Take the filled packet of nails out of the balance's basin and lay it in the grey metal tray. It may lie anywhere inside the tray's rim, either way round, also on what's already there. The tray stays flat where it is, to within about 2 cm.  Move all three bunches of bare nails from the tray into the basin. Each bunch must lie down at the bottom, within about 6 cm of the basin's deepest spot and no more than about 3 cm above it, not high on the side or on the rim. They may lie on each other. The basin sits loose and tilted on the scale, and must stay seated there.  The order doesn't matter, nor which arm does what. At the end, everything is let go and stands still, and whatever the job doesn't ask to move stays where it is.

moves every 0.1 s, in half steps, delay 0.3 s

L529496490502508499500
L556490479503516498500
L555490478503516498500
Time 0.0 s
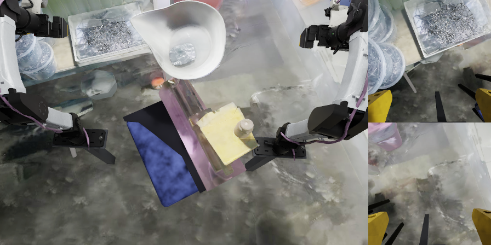C570 R613669383502589545600500494094 L390667391501589545600501496094

L559484470506516498500
L565484464505516497500
L574488460503518498500
L577488457502520496500
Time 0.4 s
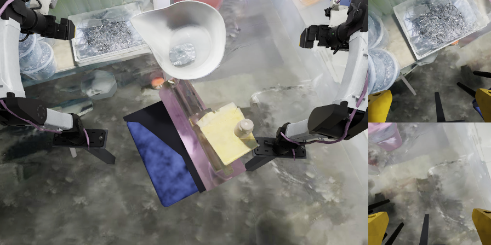C570 R613669383502589545600500494094 L397666390505588547599501487094

L575488457502518496500
L573488458502518496500
L548492468502510499500
L548490470503510498500
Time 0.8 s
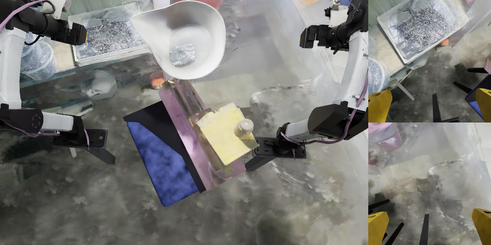C570 R613669383502589545600500494094 L410664386513586548596500473094

L554488469503512498500
L570486465506516498500
L551486473505510497500
L550484481506510498500
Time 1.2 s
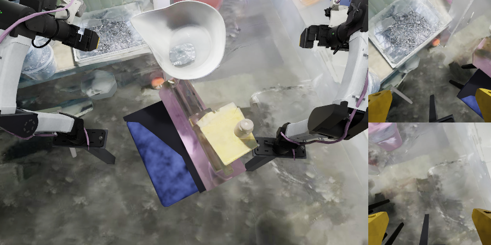C570 R613669383502589545600500494094 L421663381520586548593500462094

L554482488508512497500
L576480485509520496500
L558484492508514497500
L560486500508514497500
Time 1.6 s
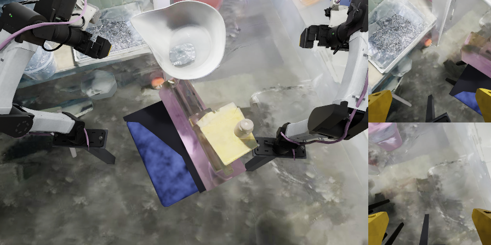C570 R613669383502589545600500494094 L432662376525586545588500452094

L567486503508518497500
L583486502511524498500
L592490503511530498500
L591492506511530498500
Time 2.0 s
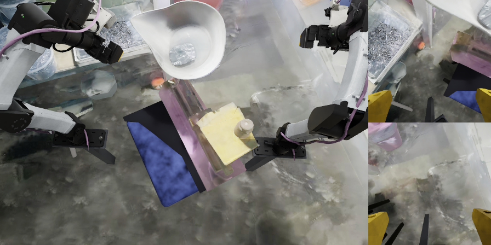C570 R613669383502589545600500494094 L443662373530585543581501441094

L586490510511530498500
L589492510511534498500
L592496511509538499500
L582496510508534497500
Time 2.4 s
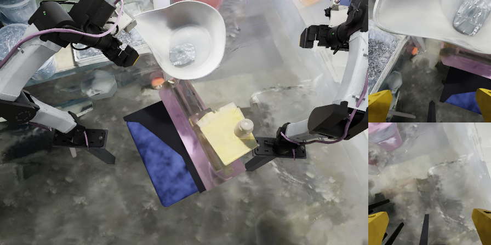C570 R613669383502589545600500494094 L457663372536585539571503429094

L579498510506534498500
L570496508506532498500
L565494507506530498500
L555496504505526497500
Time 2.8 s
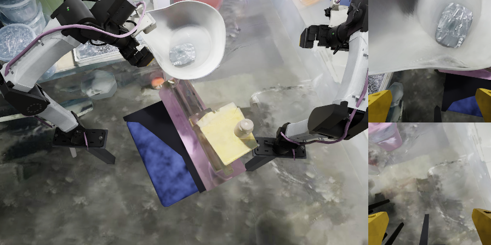C570 R613669383502589545600500494094 L469664374540585535559506419094

L546496503505522497500
L540496502503520498500
L536492503503518498500
L530494502502514496500
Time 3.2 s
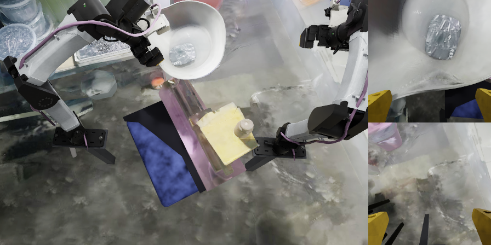C570 R613669383502589545600500494094 L477666376542585531549508413094

L525496498502514496500
L525496498501514497500
L529498500502514499500
L529498500502512499500
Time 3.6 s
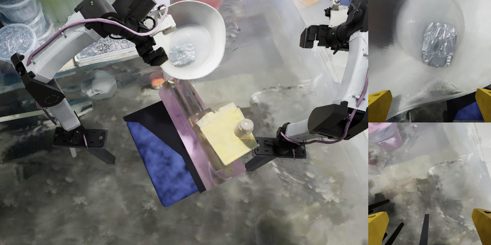C570 R613669383502589545600500494094 L481666377544585529543509410094

L519500497502510499500
L513496494501508497500
L509494496501506497500
L509494496
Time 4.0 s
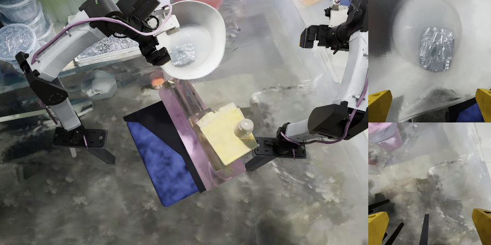C570 R613669383502589545600500494094 L484666378545585528539509409094

L509494496
L509494496
L509494496
L508494497
L506498498
hold
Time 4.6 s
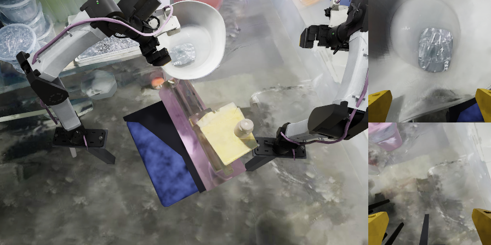C570 R613669383502589545600500494094 L485666377545585527538510408094

hold
hold
L519520507502502503494
L533538514507502507494
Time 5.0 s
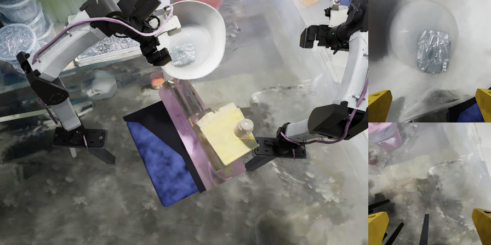C570 R613669383502589545600500494094 L485666377546584527537509407094

L549558522509502510500
L553572529512502514500
L539560529511500512500
L532554529510498508500
L523546528509498506500
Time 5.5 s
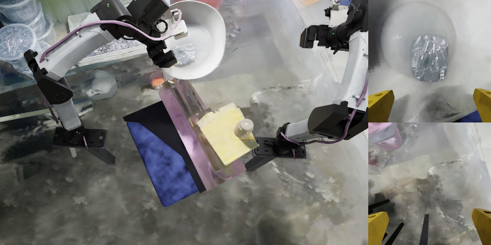C570 R613669383502589545600500494094 L491671377545585527534511406090

L522544526508498504500
L517536522508498504500
L512536518505498504500
L510532518505498504500
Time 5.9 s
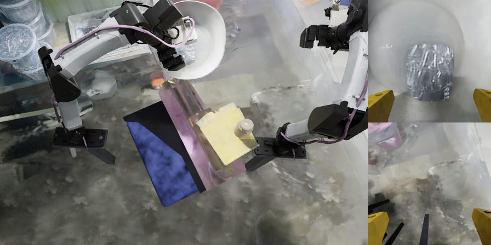C570 R613669383502589545600500494094 L497679380542586529532515407090

L508532516
L508534516
L505532514
L503530512
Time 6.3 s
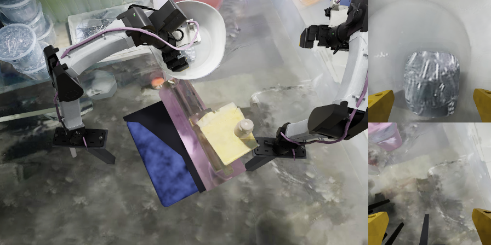C570 R613669383502589545600500494094 L500682382542586530532517407089

L503528512
L502530513
L501528512
L497524509501496504500
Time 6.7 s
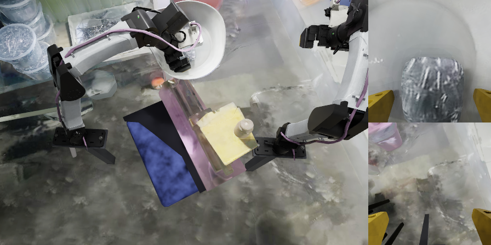C570 R613669383502589545600500494094 L501685383542585530531517407089

L493522507499496506500
L493522507500496507500
L493522507500496507500
L493522507500496507500
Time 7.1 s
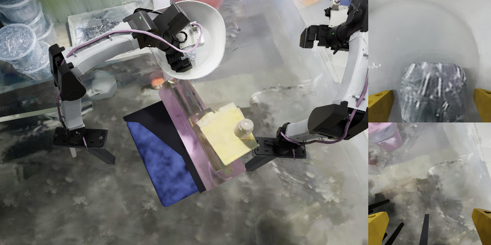C570 R613669383502589545600500494094 L502686384543585531532517407089

L493522507500496507500
L493522507500496507500
L492520506499496506500
L493520504499496506500
L494520502
L494520502496498505500
L494520499496498505500
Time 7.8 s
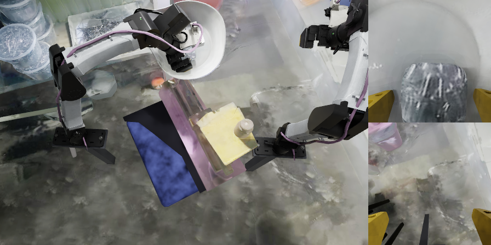C570 R613669383502589545600500494094 L502686384543585532532519407089

L494520499496498505500
L494520499496498505500
L493520500496498505500
L494520499496498505500
L494520499496498505500
L494522499496498505460
L494522499496498505460
L493522497496500505460
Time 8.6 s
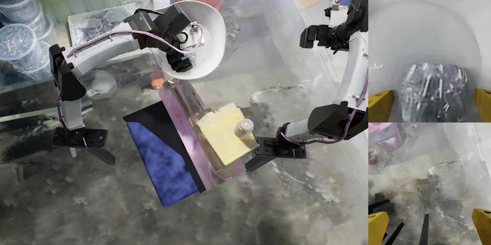C570 R613669383502589545600500494094 L503686384543585532532519407089

L495520496493500504460
L495520496493500504460
L494522494493500504460
L493520497493500504490
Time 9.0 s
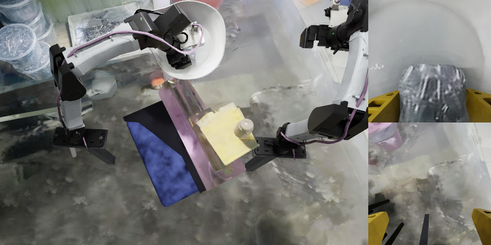C570 R613669383502589545600500494094 L503686385542584533532520408068

L493520497493500504490
L493522497493500504490
L493520497496500505490
L493520497496500505490
L493520497493500504490
L494522494493500504490
L495522496493500504490
L493522497493500504490
L494490487493498500490
L494458480491494494490
L492418470488490489490
L490380461488488482490
L469352451489482473490
L444350439488478475490
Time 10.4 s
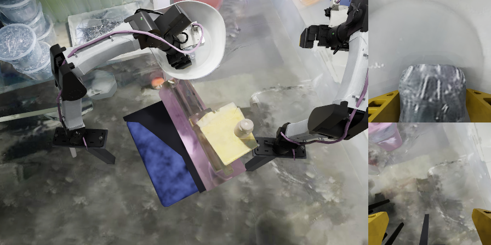C570 R613669383502589545600500494094 L502686385541585533534519408068

L416388441487474480490
L398400446490472482490
L389408450493470483490
L412426463496476483490
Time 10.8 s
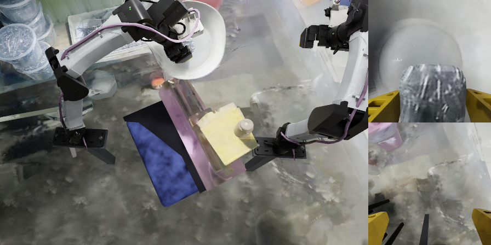C570 R613669383502589545600500494094 L500671380545583533543512410068

L414444473498476487490
L409464479498474489490
L399468479497470492490
L413458486499474488490
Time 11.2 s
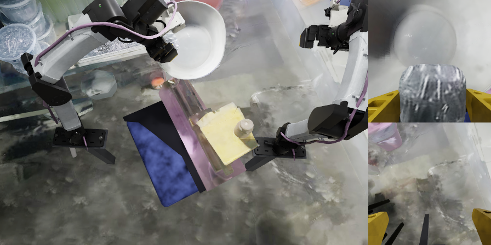C570 R613669383502589545600500494094 L488661374545582534553506416068

L410458495503472486490
L405472502501468487490
L392484505501464490490
L417476505504472488490
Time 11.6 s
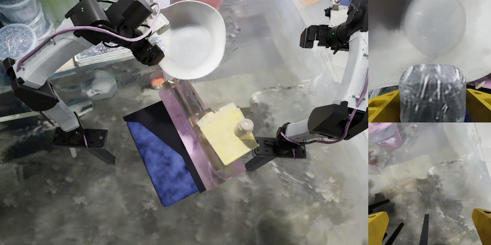C570 R613669383502589545600500494094 L477661371541584537562504422068

L423482511505472489490
L423494518503470491490
L414506527502464492490
L434494520505472489490
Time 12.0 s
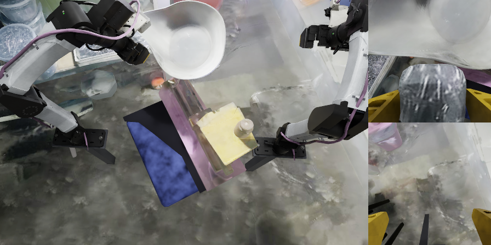C570 R613669383502589545600500494094 L464663373535584540573502432068

L441492523508472487490
L442496529508472487490
L432510539508468490490
L446500531508474490490
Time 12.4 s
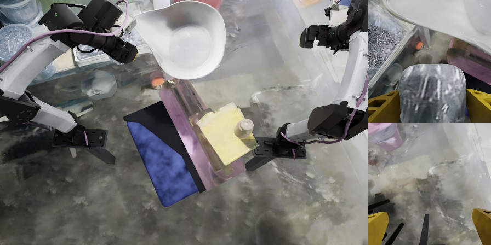C570 R613669383502589545600500494094 L453669376527587542582502443068

L453500534509476489490
L455500540511474488490
L445510547509470489490
L457500536510478491490
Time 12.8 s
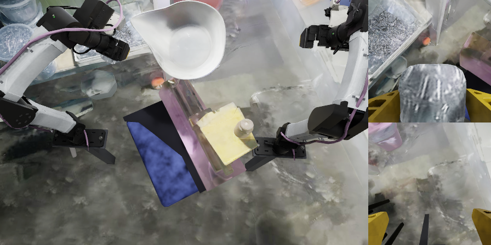C570 R613669383502589545600500494094 L443675382519588543590502456068

L466498542512480489490
L471500553514480488490
L464512565512476489490
L475508553509482492490
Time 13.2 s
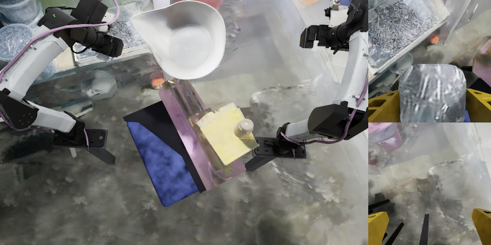C570 R613669383502589545600500494094 L435682388512589544595503468068

L485510561509486492490
L493508568512486492490
L489512580513484491490
L490506564512488492490
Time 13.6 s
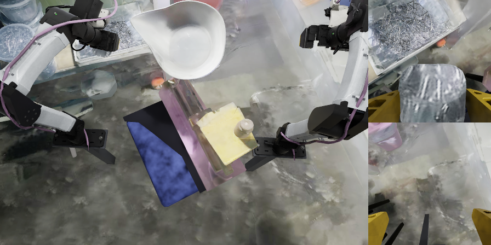C570 R613669383502589545600500494094 L430687396508588546598502479068

L495502568513490491490
L500498575513490491490
L504502589513490491490
L505490576515492490490
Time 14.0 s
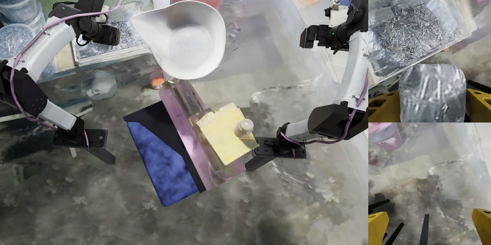C570 R613669383502589545600500494094 L428693406504588546599502486068

L508480579519492489490
L508474584521492488490
L509478600521490488490
L508478584517490489490
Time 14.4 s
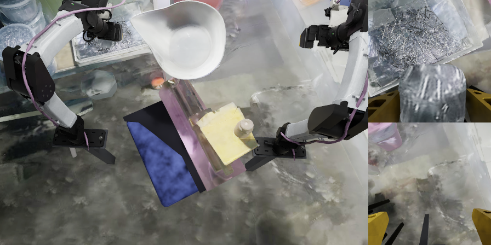C570 R613669383502589545600500494094 L427701416502589545600503490068

L506482580517490489490
L505480583517490489490
L506482598518490490490
L504478582518490490490
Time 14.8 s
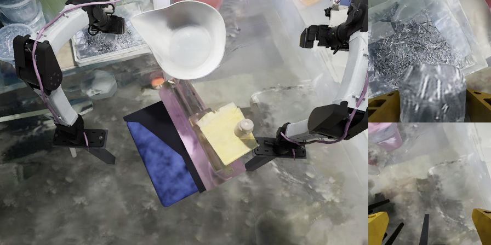C570 R613669383502589545600500494094 L428705427501588547600502494068

L503482580516490492490
L503480583516490492490
L502482600516488492490
L499480580516490492490
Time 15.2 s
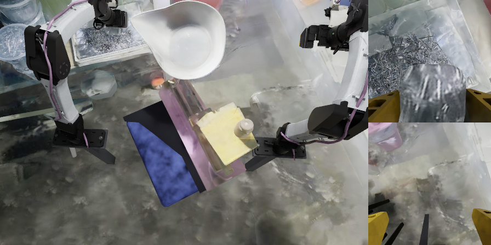C570 R613669383502589545600500494094 L429710439501587549600500498068

L498486576514490493490
L498488579513490494490
L502488595514488493490
L498486572511490495490
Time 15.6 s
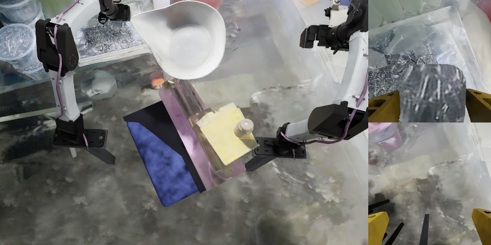C570 R613669383502589545600500494094 L430714450500586550600499501068

L493500558507490496490
L492508556505490497490
L494506559508490497490
L493518553507490496490
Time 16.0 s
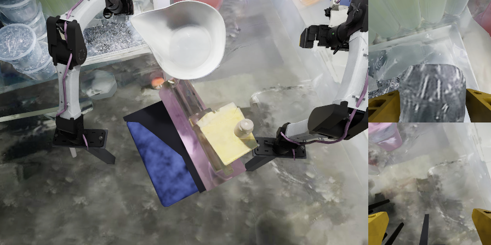C570 R613669383502589545600500494094 L431718462500585553600497504068

L492518539505492497490
L494510538505494497490
L494490531508494497490
L495482528508494497490
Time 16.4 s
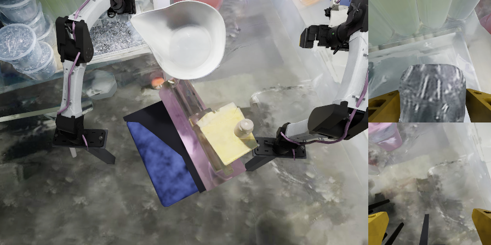C570 R613669383502589545600500494094 L432726470499585553600496507068

L493480522508496497490
L493482526508496497490
L493488522508496497490
L493486522508496497490
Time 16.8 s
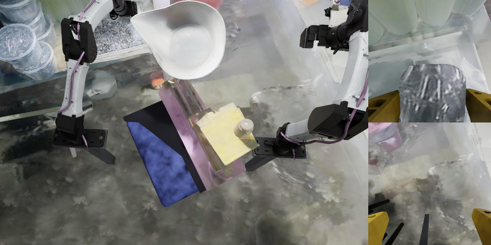C570 R613669383502589545600500494094 L432731472499586552600496508068

L493486519508496497490
L493492522506496498490
L493496522506496498490
L492498520506496498490
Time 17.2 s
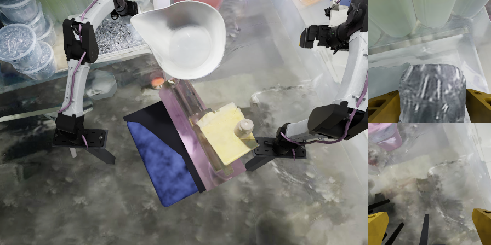C570 R613669383502589545600500494094 L433733474499585552600496508068

L491500511
L491498511
L490498509
L490498509
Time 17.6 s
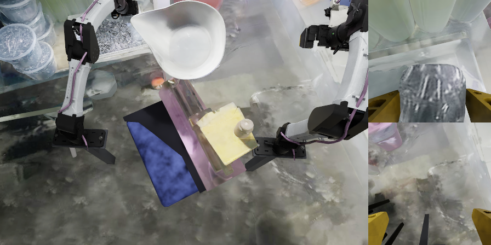C570 R613669383502589545600500494094 L433733475500585553600496508068

L490498509
L490498509
L490498509
L490498509
L490498509
L490498509
L490498509
L490498509
L491498508
L490498507
L492498506
L492498503
L492498503
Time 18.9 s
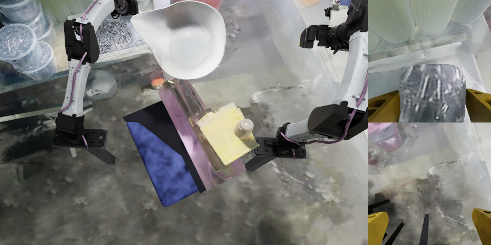C570 R613669383502589545600500494094 L433733476500584554600495508068

L492498503
L494498502500498500517
L494498502500498500517
L494498502500498500516
L493498500
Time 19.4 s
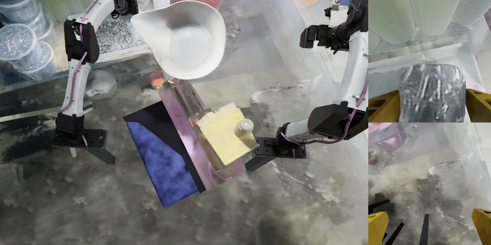C570 R613669383502589545600500494094 L433733476500584555599495509068

L493498500
L493498497
L492468488
L494440480
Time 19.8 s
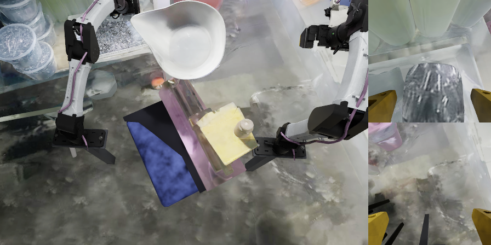C570 R613669383502589545600500494094 L433733477500583555599494509084

L494402470
L495364460
L492330445502498499500
L496340455506498498500
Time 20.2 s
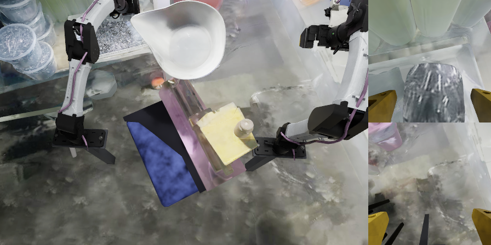C570 R613669383502589545600500494094 L433733476499584554599495509084

L494326444508498497500
L490360427504496499500
L483392407497494499500
L482412399496494501500
